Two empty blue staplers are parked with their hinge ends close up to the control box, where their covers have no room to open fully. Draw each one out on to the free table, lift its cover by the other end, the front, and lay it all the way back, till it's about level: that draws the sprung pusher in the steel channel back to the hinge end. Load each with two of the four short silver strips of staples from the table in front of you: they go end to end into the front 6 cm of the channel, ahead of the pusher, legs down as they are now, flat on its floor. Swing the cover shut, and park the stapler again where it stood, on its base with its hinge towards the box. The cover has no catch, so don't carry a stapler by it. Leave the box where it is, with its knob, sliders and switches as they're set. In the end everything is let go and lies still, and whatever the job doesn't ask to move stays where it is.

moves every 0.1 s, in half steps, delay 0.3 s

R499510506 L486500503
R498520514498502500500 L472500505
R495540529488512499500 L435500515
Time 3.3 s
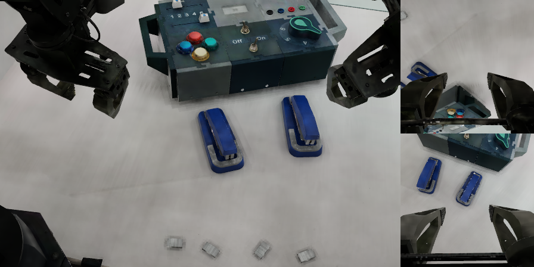C553 R549592344484588545413510451068 L461603344506598517410498544068

R492554541480522498500 L404500522
R488560554470536497500 L384500527500492500500
R486564560460544498500 L382500527500492498500
R486568560455548497500 L412496524502494498500
R486570560453550497500 L438492523502494498500
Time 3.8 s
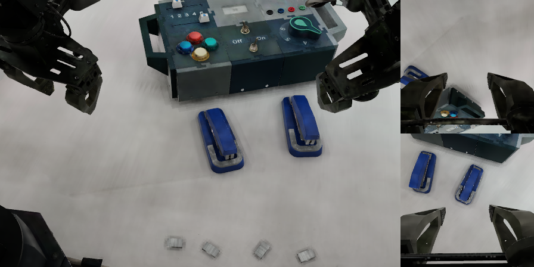C553 R549603348491594534408505461068 L447604347506598517411497546068

R488568554464542498500 L470490517
R487566548472532499500 L485490514
R490548535486518500500 L493490511
R493534525496510500500 L495492511
R492510517 L495492509
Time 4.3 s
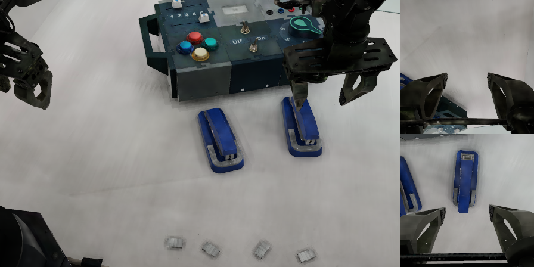C553 R547621358501600502400501492068 L435604349507599516411499545068

R492494517504502504500 L495490511
R494486515504502504500 L497494506
R494486515504502504500 L496496502
R496486515506502503500 L498496504
R494484517506500501500
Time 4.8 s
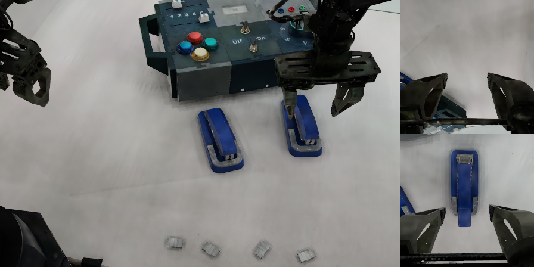C553 R547627359502600498400502496068 L435604350507598516410499544068

R495488511
R497488506
R496490504
R499490506
R496492504
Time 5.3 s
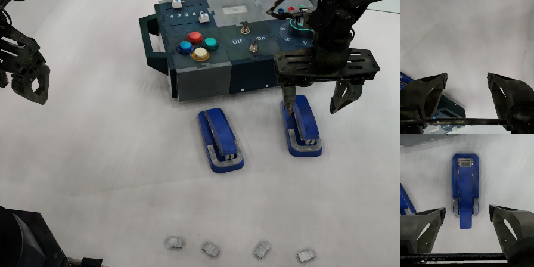C553 R546627361501600499400501496068 L435603350507598517410499544068

R498496502
hold
hold
hold
hold
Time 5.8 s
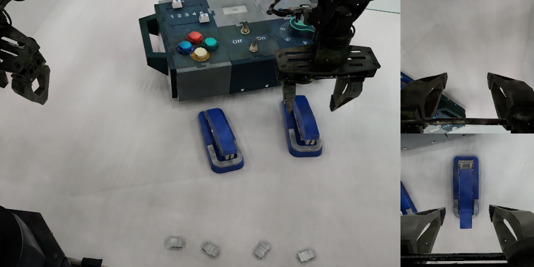C553 R546626362501600500400501496068 L435603350507598517410499544068

R500508502
R500518504
R498534504
R500548500
R499556494
R501550492
R503546492
R503544490
R505542489
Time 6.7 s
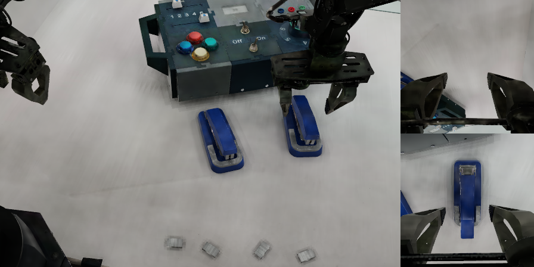C553 R546631363500600502400500496068 L435603350507598517410499544068

R504542485
R506540485
R507536487
R506532485
R504530485
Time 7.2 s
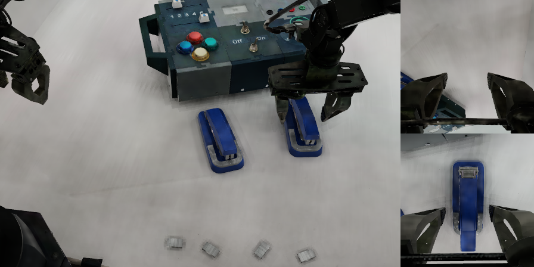C553 R545637364500600503400500496068 L435603350507598517410499544068

R506528485
R504526485
R505524487
R506526485
R506526485
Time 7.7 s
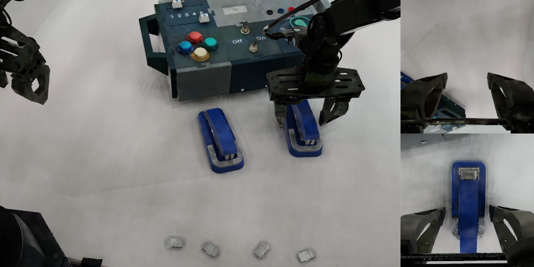C553 R545639364500600503400500496068 L435603350507598517410499544068

R505522487
R505522487
R505522487
R505520487
R506520485
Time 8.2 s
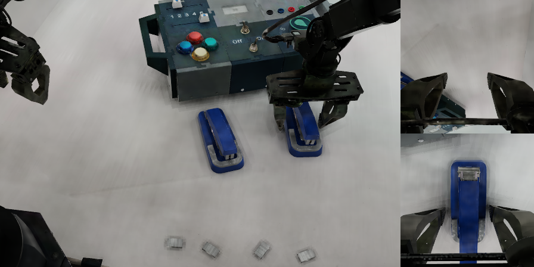C553 R545641364500600503400500496068 L435603350507598517410499544068

R505518487
R505518487
R505518487
R505516487
R505516487
R506518485
R506516485
R506516485
R506516485
R505516487
R505516487494500501477
R505514487496500500477
R501514488496500500486
R499516486496498498491
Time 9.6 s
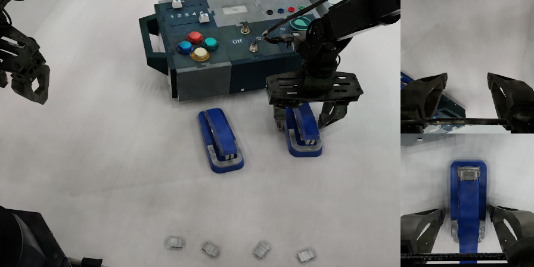C553 R546641364500600502400500497060 L435603350507598517410498544068

R497514486496498500491
R499514486496498500491
R497508486
R497500486
R499492468
R502484447
R504480425498512500490
R505478415500526500490
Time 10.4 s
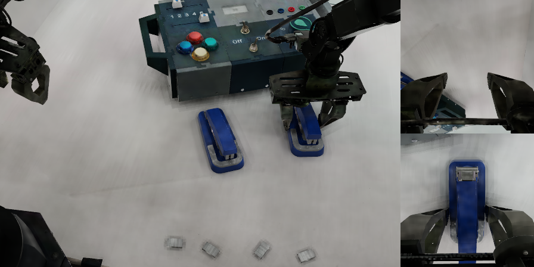C553 R547641363500600501400500497055 L435603350507598517410498544068

R505480415502542500490
R507486417502552500490
R507492419500554500490
R510494421500552500490
R508500427500538500490
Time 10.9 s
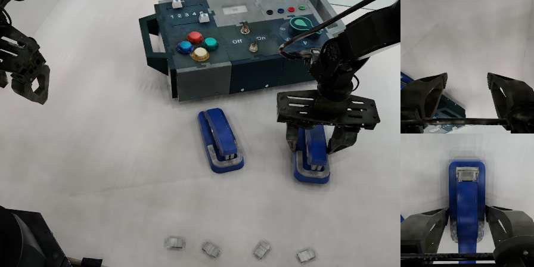C553 R548638346500600500402500522055 L435603350507598517410498544068

R507506433500526500490
R505512455500512500490
R505516473
R504514485
R505514487
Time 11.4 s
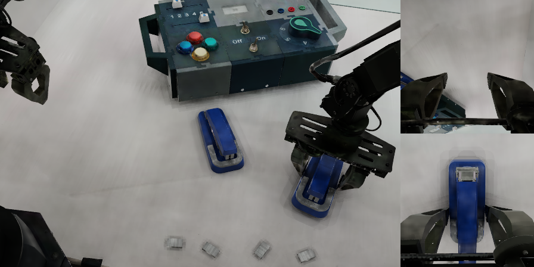C553 R549639332500600501412500548055 L435603350507598517410498544068

R506512485
R506510483
R506508485
R506508485
R506508485
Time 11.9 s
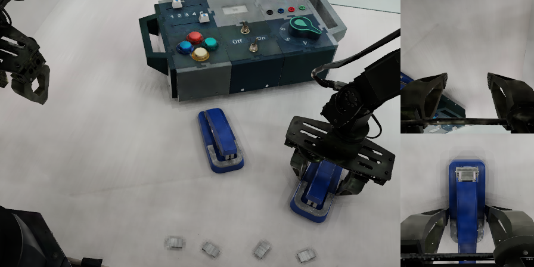C553 R548640332499600502413499549055 L435603350507598517410498544068

R505508487
R503504492
R502502496
hold
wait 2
R500500500500500500514
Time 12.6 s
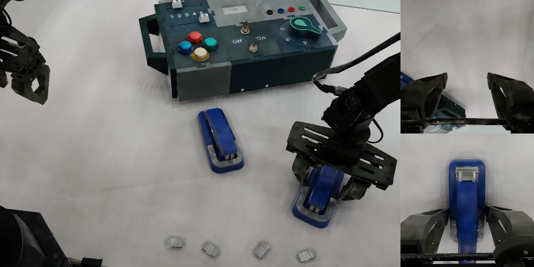C553 R549641330500600500413500548055 L435603350507598517410498544068

R500500502500500500514
R500500500500500500510
hold
hold
hold
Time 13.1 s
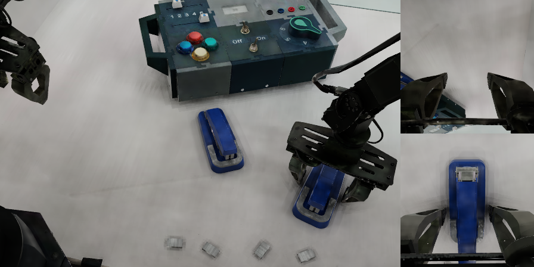C553 R549641330500600500413500548067 L435603350507598517410498544068

hold
R500490500
R500478500
R490458485510500495500
R481444474519500492500
R469452455527496487478
R466466447531494485478
R473482453521492488478
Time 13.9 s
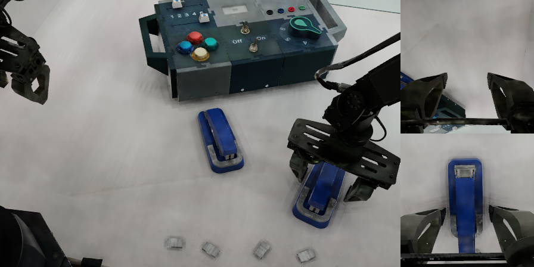C553 R548636328503600505414500551067 L435603350507598517410498544068

R482488466511490493489
R495492487506494495494
R500496496
hold
R502496502
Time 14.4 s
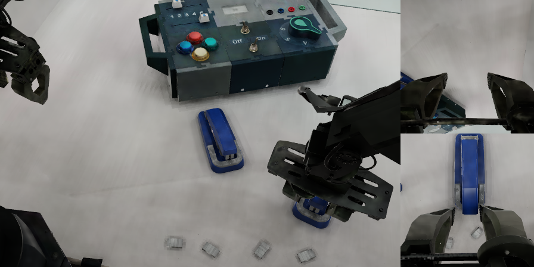C553 R542632319510598518413500549037 L435603350507598517410498544068

R502496502
R502496502
hold
hold
hold
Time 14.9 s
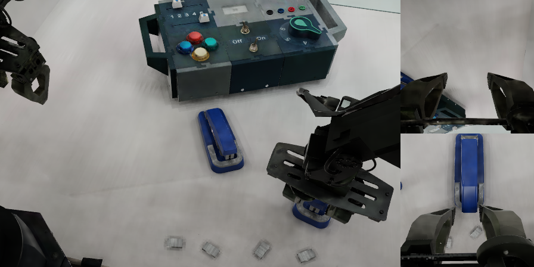C553 R542631319510598519412500548037 L435603350507598517410498544068

hold
R502502498
R503504494
R500502496
hold
R498500498500498502495
R498500500500500502495
R498500500500500502495
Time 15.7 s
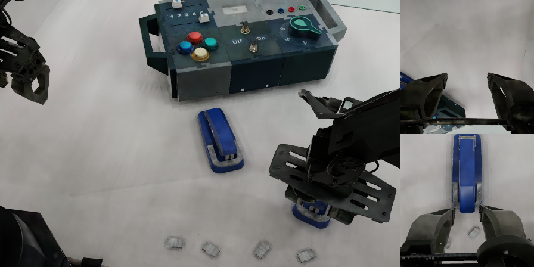C553 R542631319510598519412500548037 L435603350507598517410498544068

R498500500500500502495
R500500498500500500495
R500500500500500500495
R500500500500500500495
R502502500500500500495
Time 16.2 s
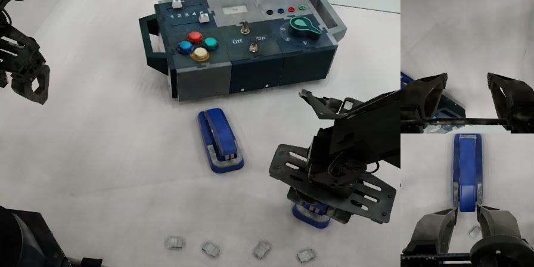C553 R542631318510598519412499548028 L435603350507598517410498544068

R500500500500500500495
R500500500500500500495
R500500500500500500495
R498500500500500500495
R502492502504500498508
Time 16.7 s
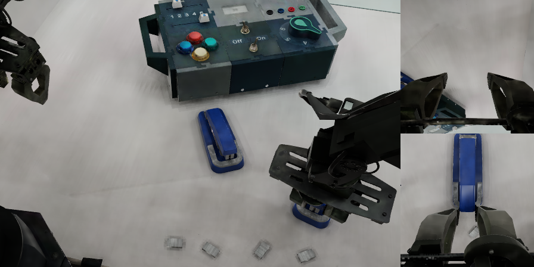C553 R542631318510598519412499548023 L435603350507598517410498544068

R500482504508500495500
R505468508515500490500
R507462511523498487500
R510448521532498482500
R515438531538496478500
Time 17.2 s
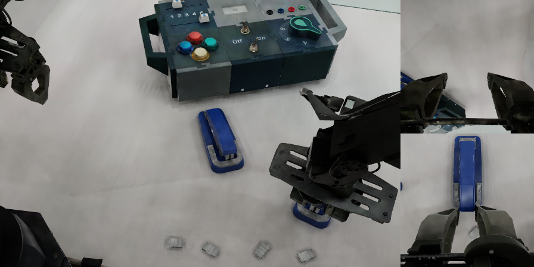C553 R543629319512597523413500549023 L435603350507598517410498544068

R518438538538496478500
R519444542536498480500
R519454544508498497500
R517460542479498512500
R519466550464504522500
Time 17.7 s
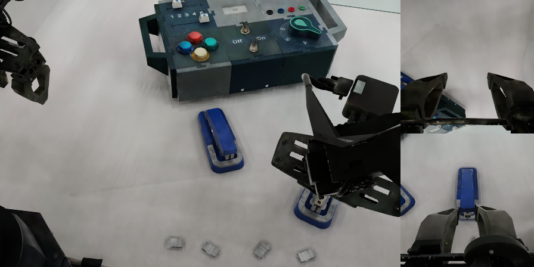C553 R546618324525585546413500548023 L435603350507598517410498544068

R516470551461508528500
R514476551459508531500
R514478553457508531500
R516484557457510529500
R516490557457510527500
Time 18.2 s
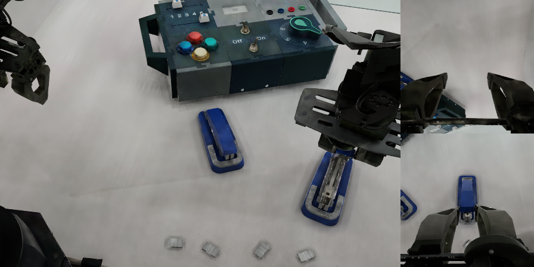C553 R552612332514596523410502545023 L435603350507598517410498544068

R518498558457508527500
R520504556455506527500
R523514562466506522500
R525524564477506515500
R527536567504504500500
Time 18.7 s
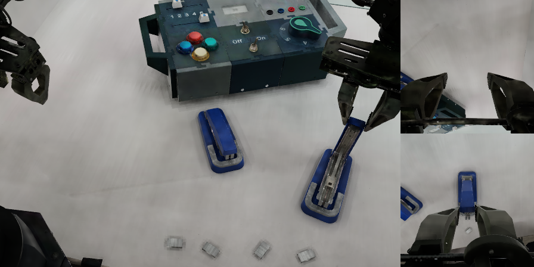C553 R557610342495599489411501546023 L435603350507598517410498544068

R530544569523502489500
R527554567534500482500
R527560561538500480500
R519566550536498482500
R516572540534498482500
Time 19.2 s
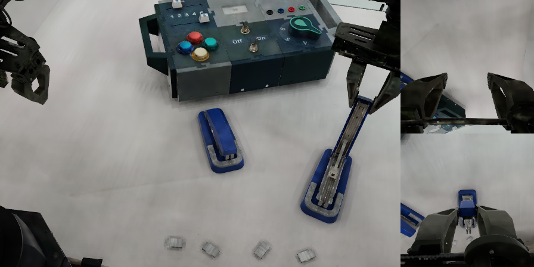C553 R564617356496600491413501549023 L435603350507598517410498544068

R511574531523498489500
R506576521512498495500
R503554514
R499532508
R499514506
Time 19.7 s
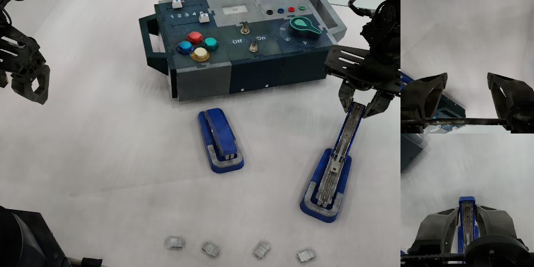C553 R567633363507599512412500548023 L435603350507598517410498544068

R500506504
R498504502
R500502504
R498502504
hold
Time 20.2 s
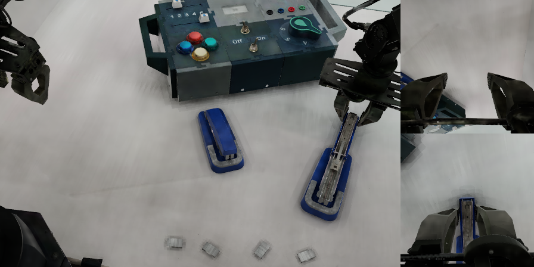C553 R568636364507599512412500548023 L435603350507598517410498544068

hold
hold
hold
hold
R498498502500500500518
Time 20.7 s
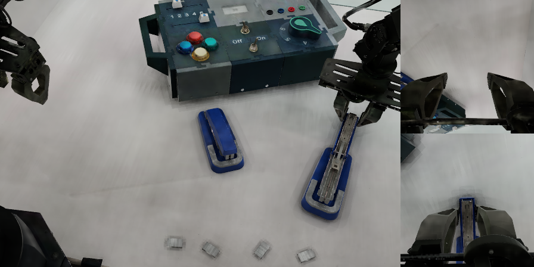C553 R568637364507599512412500548023 L435603350507598517410498544068

R500498502500500500518
R500498502500498500511
hold
R498498504
R500496504
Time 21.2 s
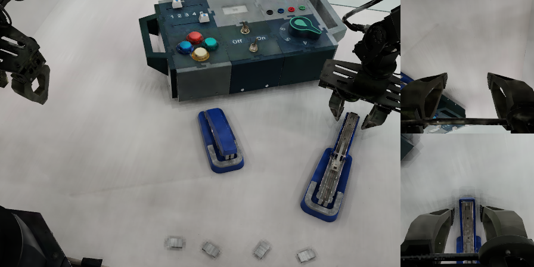C553 R568637364507599512413500548040 L435603350507598517410498544068

R500498504
R500484504
R500470504
R498434500502504502500
R494398501502508504500
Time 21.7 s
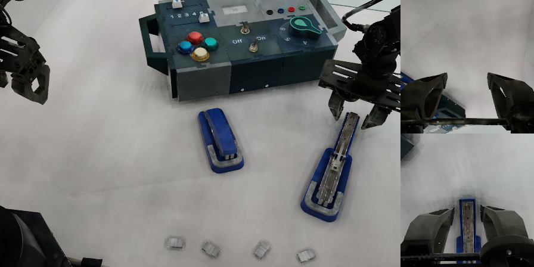C553 R568637363507599512412501548040 L435603350507598517410498544068

R485374477502516504500
R477364458500522504500
R459384422498530504500
R450414391494534505500
R444452371492538505496
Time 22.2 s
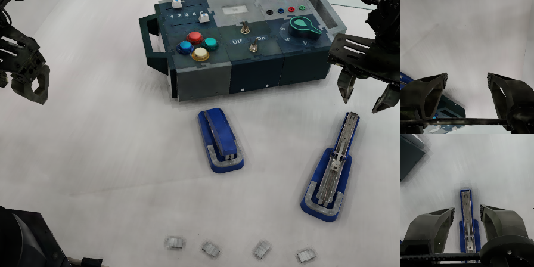C553 R566617361506599511417499555040 L435603350507598517410498544068

R443476365493540507500
R445496361492540505495
R445504361492540505500
R447524363492538505500
R449542365492536505500
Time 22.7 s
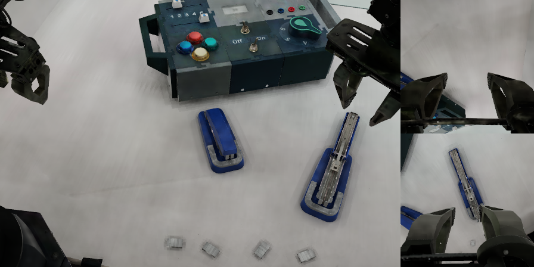C553 R553605336504600507439497579035 L435603350507598517410498544068

R457580382492532503500
R465606397492528503500
R483620431494520501500
R499622454494512499500
R509594473496506496500
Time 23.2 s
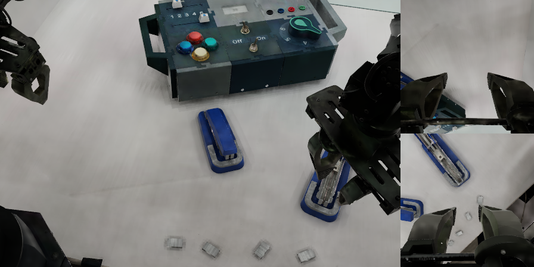C553 R540615310499600503463497593034 L435603350507598517410498544068

R514568480495504494500
R514538482495502494500
R516522484495500494500
R516514484
R516512484495500494500
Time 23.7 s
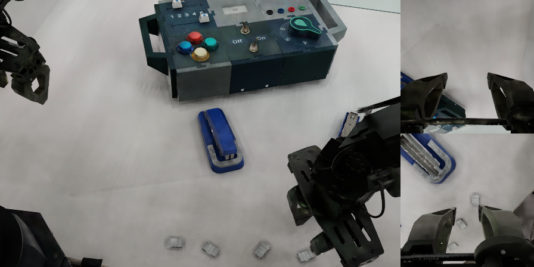C553 R537632307497600502468497595034 L435603350507598517410498544068

R517510486
R518510484495500494500
R513506489
R505504493
R506502495
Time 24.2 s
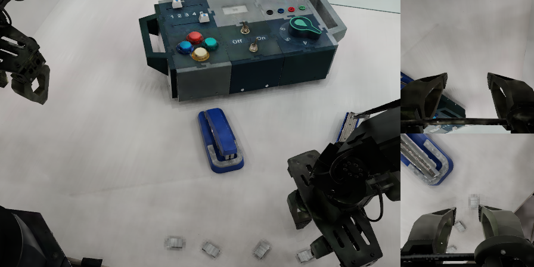C553 R538633306499600501469499595034 L435603350507598517410498544068

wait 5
R498506498
R498512496
R495524492
R493534491502502500500
R493532493
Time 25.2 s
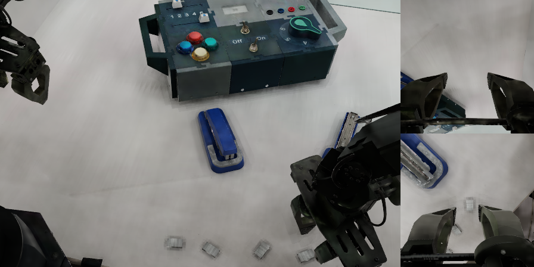C553 R539635304500600500469500595034 L435603350507598517410498544068

R496524496
R500512500
R502506500
hold
hold
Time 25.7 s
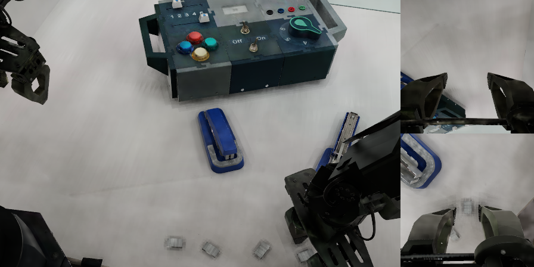C553 R538640303500600501470499595034 L435603350507598517410498544068

hold
R500500502500498500474
R502500500500500500474
R500500502500500500486
hold
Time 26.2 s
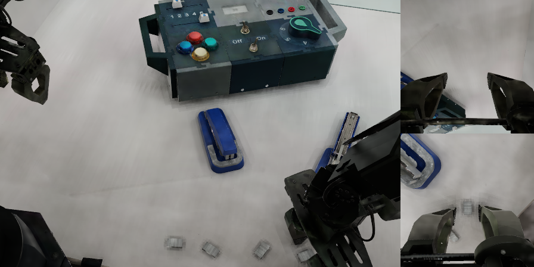C553 R538640303500600501470499595023 L435603350507598517410498544068

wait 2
R500490500
R502478500
R501456506498486502500
R501440512496472502500
R507438529492456501500
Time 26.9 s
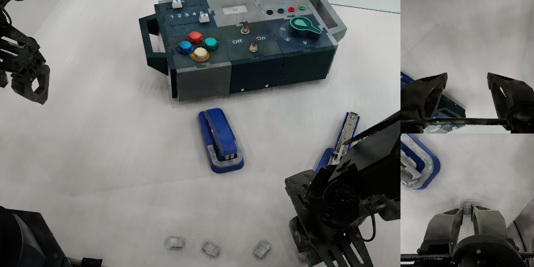C553 R539639303501600500469500595011 L435603350507598517410498544068

R513442543490444499500
R513454561490436501500
R517464567488432501500
R520478576488436501500
R525488584490438501500
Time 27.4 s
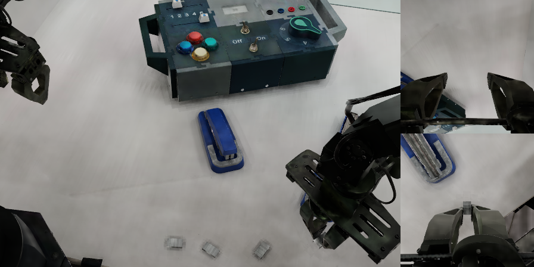C553 R543629307504600493435508575011 L435603350507598517410498544068

R530498589496462500500
R532504593500482500500
R520510570
R507516548
R497510526
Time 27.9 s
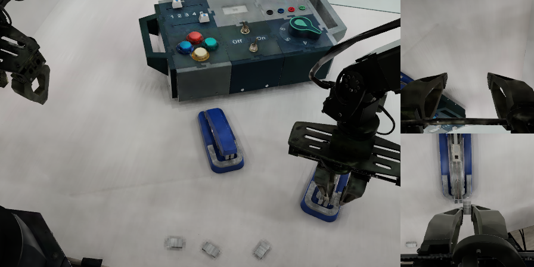C553 R550628322509599487411514543011 L435603350507598517410498544068

R492500523
R494494519
R492494519
R492494519
R496494515
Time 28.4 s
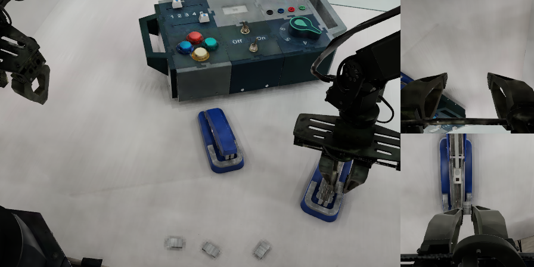C553 R552631326510599486410515542011 L435603350507598517410498544068

R497496508
R497496506
hold
hold
hold
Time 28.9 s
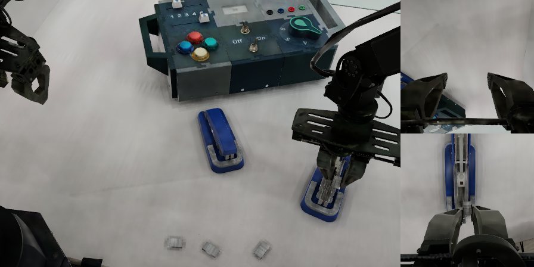C553 R552630328509599488410513543011 L435603350507598517410498544068

R493500495
R491504487500502502500
R493510487
R495512488
R501516488
R504518483
R504516483496500496500
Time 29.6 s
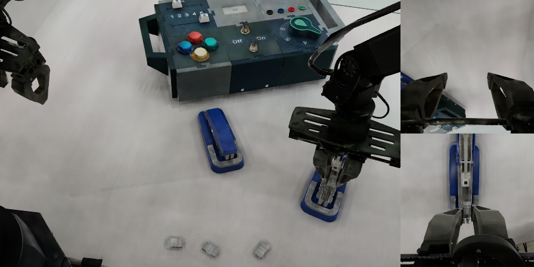C553 R550630329507599490410511543011 L435603350507598517410498544068

R504514483496500496500
R506512483496500496500
R504508483
R504508483
R504508483
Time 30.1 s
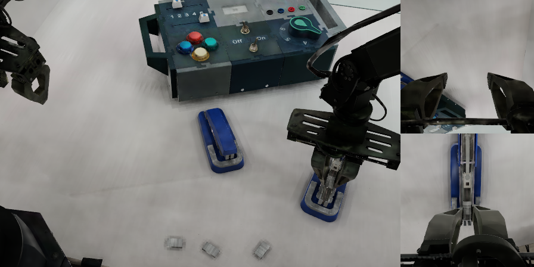C553 R550632329507599490411511544011 L435603350507598517410498544068

R503506488
R499504494
R498504496
R496502498
R494502499
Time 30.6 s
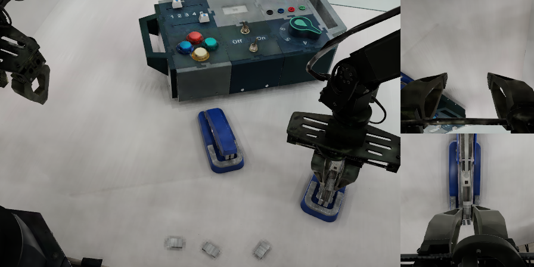C553 R550632328508599489411512544011 L435603350507598517410498544068

R492502503
R490502503
R488500505
R488498505
R491498507
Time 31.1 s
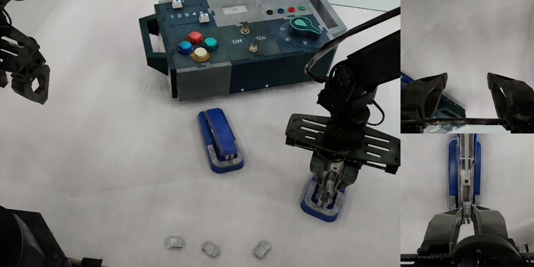C553 R550633327509599489411513543011 L435603350507598517410498544068

R490496503
R494496497
R489494491
R488494483
R490496485
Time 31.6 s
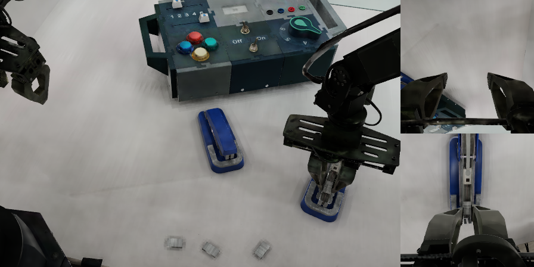C553 R549633327509599488411513543011 L435603350507598517410498544068

R493496493
R497496494
R498496496
R498496496
R498496498
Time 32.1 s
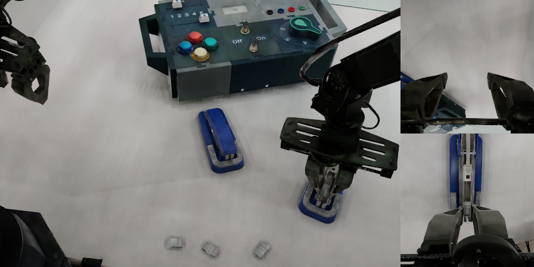C553 R548632325509599489411513543011 L435603350507598517410498544068

hold
hold
hold
hold
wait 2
R500500500500500500508
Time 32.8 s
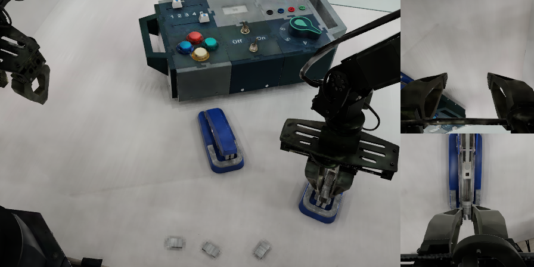C553 R547632325508599488411513543011 L435603350507598517410498544068

R500500500500500500508
R500500500500500500505
hold
hold
hold
R498488498
